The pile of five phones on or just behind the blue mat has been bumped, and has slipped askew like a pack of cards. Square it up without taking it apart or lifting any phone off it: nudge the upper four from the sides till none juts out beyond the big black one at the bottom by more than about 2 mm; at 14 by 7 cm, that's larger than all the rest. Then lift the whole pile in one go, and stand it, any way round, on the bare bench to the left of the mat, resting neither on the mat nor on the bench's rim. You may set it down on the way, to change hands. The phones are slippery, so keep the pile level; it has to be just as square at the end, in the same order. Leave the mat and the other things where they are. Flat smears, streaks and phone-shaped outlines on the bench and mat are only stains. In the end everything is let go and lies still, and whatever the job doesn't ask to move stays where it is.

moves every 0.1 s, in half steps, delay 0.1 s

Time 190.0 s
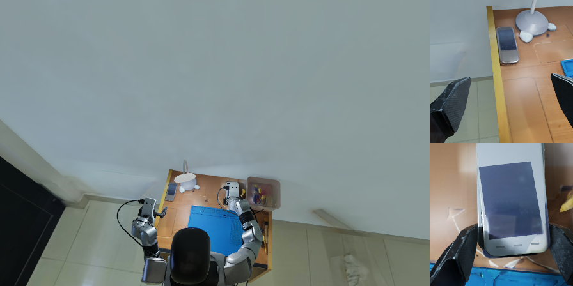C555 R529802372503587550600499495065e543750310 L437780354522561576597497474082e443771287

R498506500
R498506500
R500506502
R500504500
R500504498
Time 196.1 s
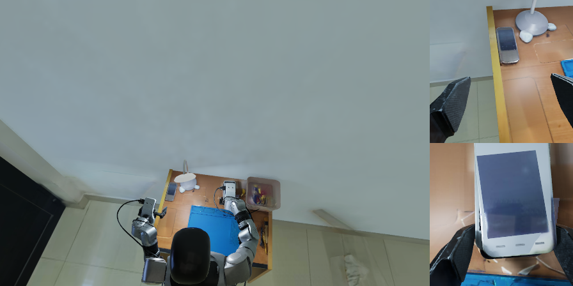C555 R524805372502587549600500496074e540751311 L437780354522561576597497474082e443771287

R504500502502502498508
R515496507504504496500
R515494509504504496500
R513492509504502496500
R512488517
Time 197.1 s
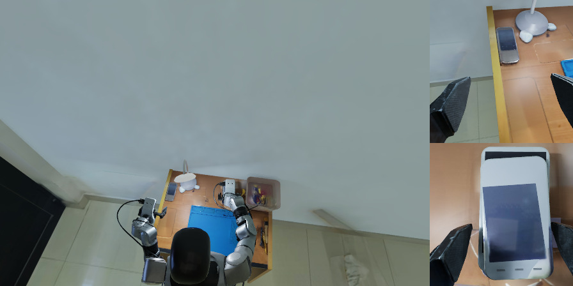C555 R524802381502584554600501495081e535747316 L437780354522561576597497474082e443771287

R513506547514500497500
R514504541512500495500
R518506522505502493500
R521508506501502494500
R516506498499500494480
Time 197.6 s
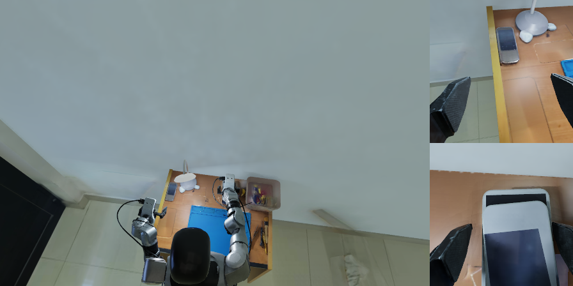C555 R525803388503580560600501494081e525741322 L437780354522561576597497474082e443771287

R506500501500498496480
R500498504500498498488
R502498504
R502498504
R502498504
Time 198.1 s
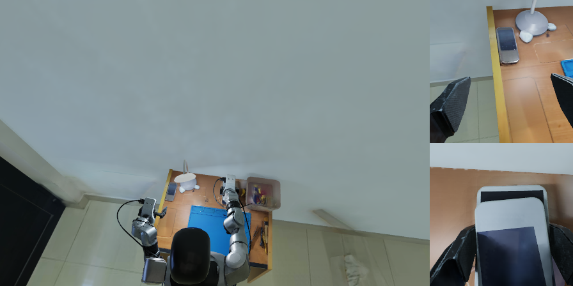C555 R525803388503580560600501494065e524740322 L437780354522561576597497474082e443771287

R502498496496498498517
R501500488492500499517
R500502476486500499511
R503506466482500500500e553526483
R507510467486502499500e568540475
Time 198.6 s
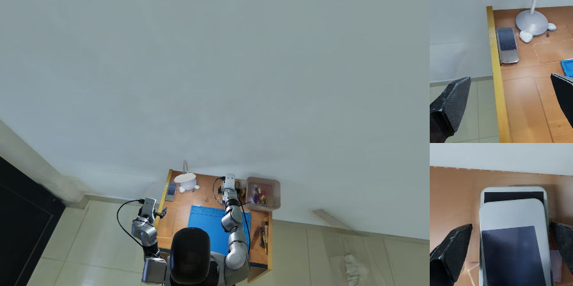C555 R524801387504582556600499495081e524738323 L437780354522561576597497474082e443771287

R505518469486500501500e593568465
R488512481490498503500e574584458
R489502489494498503500e552588457
R499500492e528582459
R506500497e507568467
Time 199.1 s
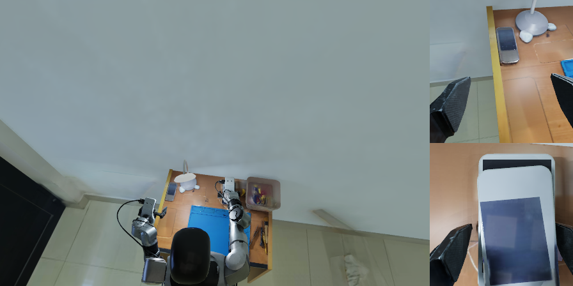C555 R524804381503587549600499496081e531737323 L437780354522561576597497474082e443771287

R504506498e492550477
R504510496498502500500
R493508495
R495506494
R492502499
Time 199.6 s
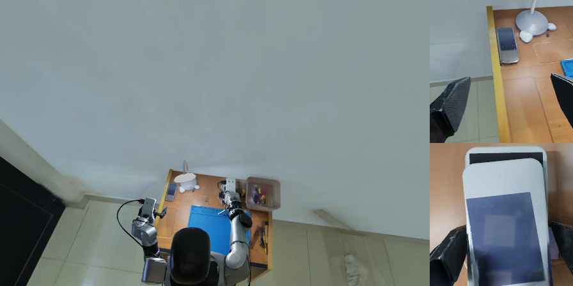C555 R526806381504587549600498494081e531743320 L437780354522561576597497474082e443771287

R492502499500498502460
R494502499500498502460
R498500498500498502460
R498500498500500502460
R498500498500500502460
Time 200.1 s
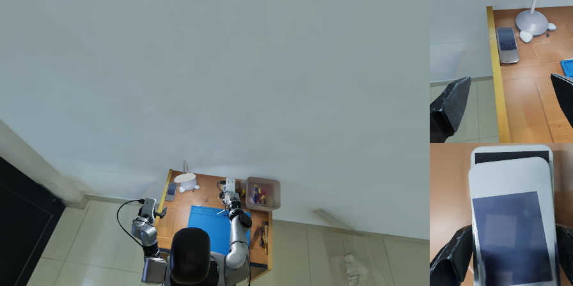C555 R525806381503587549600499495072e531744320 L437780354522561576597497474082e443771287

hold
hold
hold
hold
R498500500500500500514
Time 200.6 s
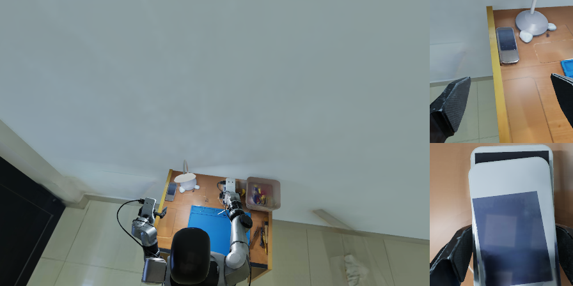C555 R525806381503587549600499495072e532744320 L437780354522561576597497474082e443771287

R498500500500500500511
R498500500500500500509
hold
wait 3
R498486504
R499474506
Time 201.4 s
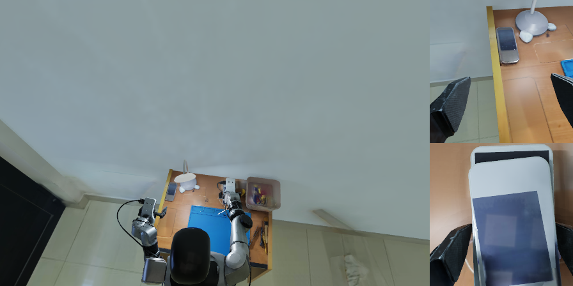C555 R525806381504587549600499494081e532743320 L437780354522561576597497474082e443771287

R497450512
R498430520
R498436518
R497454510e509460513
R498478504e509472509
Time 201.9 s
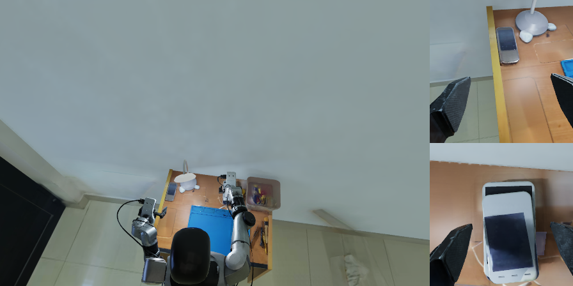C555 R525793384503587549600500495081e534738322 L437780354522561576597497474082e443771287

R500492500
hold
R502498502
R504496504
R504496504
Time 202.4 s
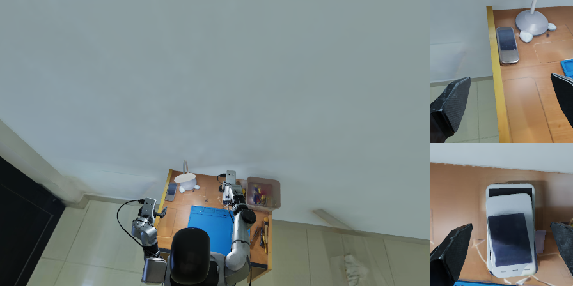C555 R525793384503588548600499495081e535736323 L437780354522561576597497474082e443771287

R504498504
R504498502
hold
hold
hold
hold
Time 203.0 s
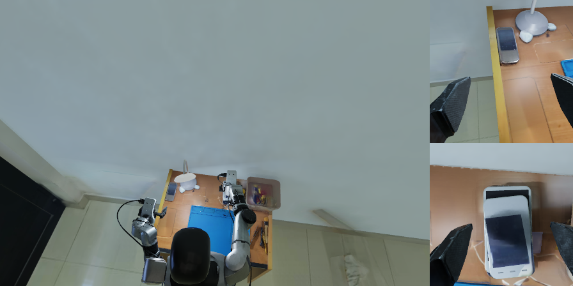C555 R526792384504587549600499495081e535735323 L437780354522561576597497474082e443771287

Re503474508
Re497450514
Re482434520
R506506497e460440520
R515500505e441450516
R516488515506506499500e427464511
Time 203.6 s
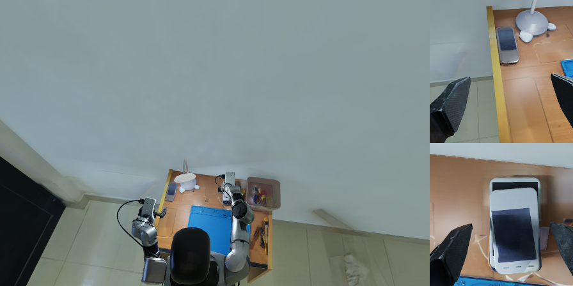C555 R523795381502590544600499497081e531726326 L437780354522561576597497474082e443771287

R515476527512506499500
R509468531514504499500
R501472528514500501500
R492480519508498503500
R493490511
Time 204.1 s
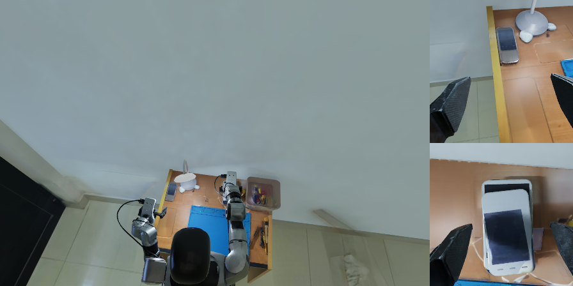C555 R525793384502588548600500496081e525723327 L437780354522561576597497474082e443771287

R501494506
R507494505
R508496503
R508498501
R506498501
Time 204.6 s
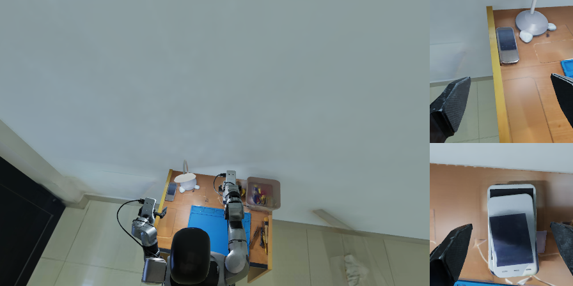C555 R525793384502588548600500495081e524722327 L437780354522561576597497474082e443771287

hold
hold
hold
Re500500500
R502502504e500506500
R505502508502502500500e502512500
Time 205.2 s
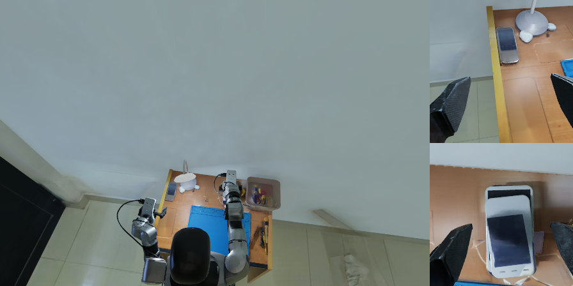C555 R525792384503588548600500495081e524723327 L437780354522561576597497474082e443771287

R507504509502504498500e504520498
R509506509502506498500e504526498
R509504511e506534495
R507502511502504500500e505538493
R505500510e507542491
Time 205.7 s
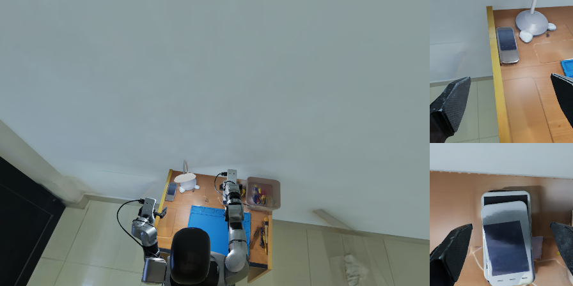C555 R527793387505587549600499493081e525727326 L437780354522561576597497474082e443771287

R505500508502504502500e507546489
R502498504e509550485
Re508558481
R501500494500500500500e510570477
R501498492502498498500e513586469
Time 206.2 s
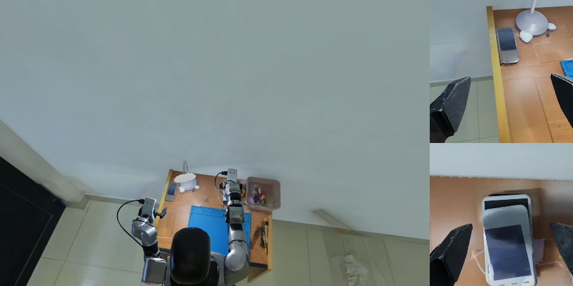C555 R527793387505587550600500490081e527731325 L437780354522561576597497474082e443771287

R487496489502494500500e504604463
R475492492506492501500e482618458
R478484496508492501500e464616459
R484474504510494501500e448600465
R493466511512496501500e439574474
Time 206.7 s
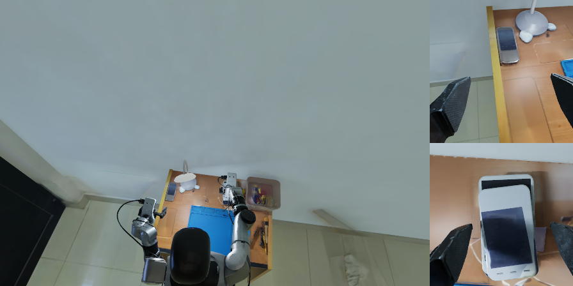C555 R526796382504588548600499493081e535737322 L437780354522561576597497474082e443771287

R495472511510496501500e438554484
R491482507506496501500e436548486
R489486507506496501500e433546489
R491488507506496501500e433546489
R489488507506496503500e433546489
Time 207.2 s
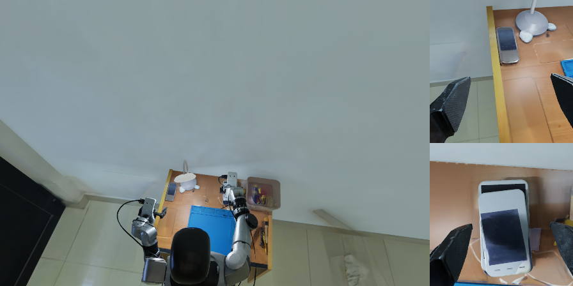C555 R526794383505587550600498494081e536740320 L437780354522561576597497474082e443771287

R491488507506498503500e431544491
R493492507e431544491
R494494505e429542491
R498496502e429542493
Re429542493
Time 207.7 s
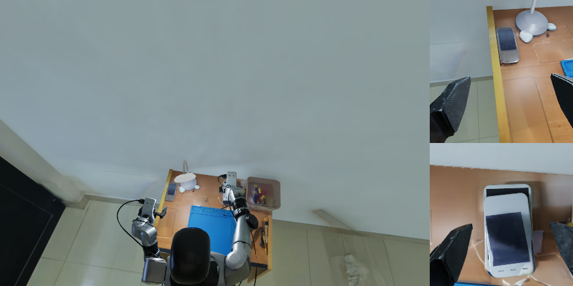C555 R525792384503585552600500495081e536741320 L437780354522561576597497474082e443771287

Re429542493
Re429542493
Re429542493
R501502512
R502502522
R505502526
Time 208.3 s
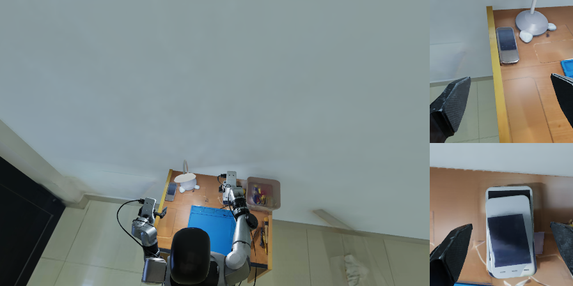C555 R525792386503585552600500494081e535739321 L437780354522561576597497474082e443771287

R506504516
R509502511
R505500514
R504498516
R513500507
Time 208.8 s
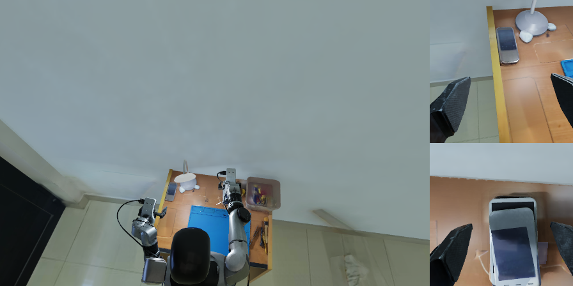C555 R524792388501586552600502495081e528735324 L437780354522561576597497474082e443771287

R519498504
R510496503
R503494506
R503494506
R502496504
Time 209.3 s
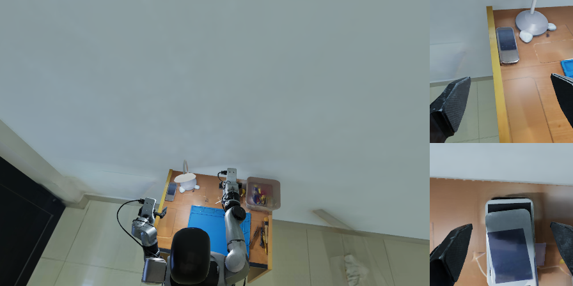C555 R525793389503586552600501494081e524733325 L437780354522561576597497474082e443771287

hold
hold
hold
hold
R490504501
R480508502
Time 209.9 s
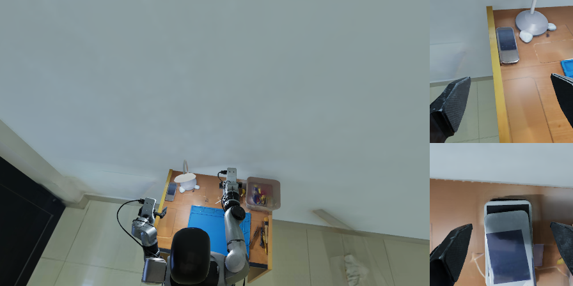C555 R525792389503585552600500494081e522733325 L437780354522561576597497474082e443771287

R485504491
R496502482
R502500482e577524484
R516502476502502496500e614536477
R538498480505504493500e670546473
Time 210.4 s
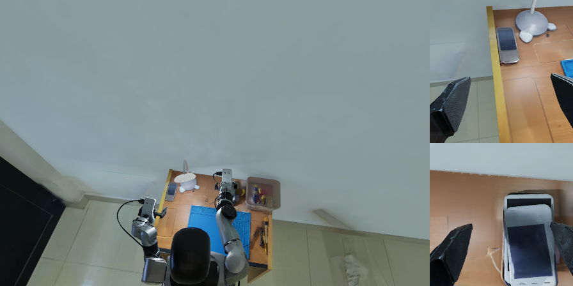C555 R520793386500586551600502496081e515734324 L437780354522561576597497474082e443771287

R537494484505504493500e708550473
R527490491508504497500e733548477
R505476508508500499500e740518488
R468466521508488503500e729478501
R444482508502480504500e704450510
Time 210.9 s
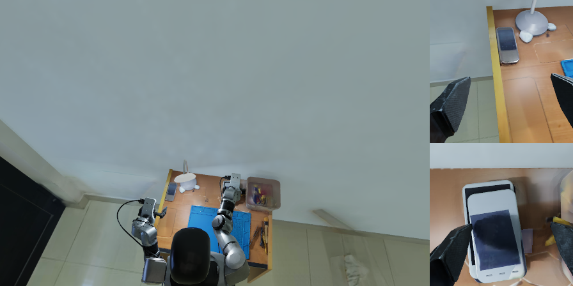C555 R532792385510583555599498485081e517743320 L437780354522561576597497474082e443771287

R439504488492478505500e670436511
R445518477488482505500e636430513
R459526470486488505500e602430514
R476536464483498508500e567442511
R493536467485508508500e539462506
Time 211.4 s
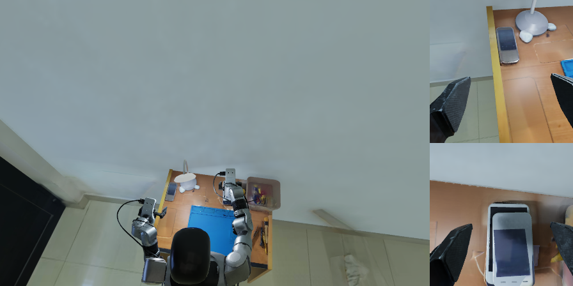C555 R524788387503581558600496500081e535741320 L437780354522561576597497474082e443771287

R499532474489508507500
R491516487495504507500
R498500498501502506500
R498496500
R498494502
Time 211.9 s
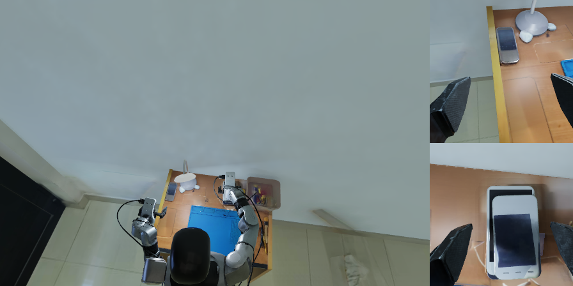C555 R525793384504584554600497497081e538737321 L437780354522561576597497474082e443771287

R496496500
hold
hold
hold
hold
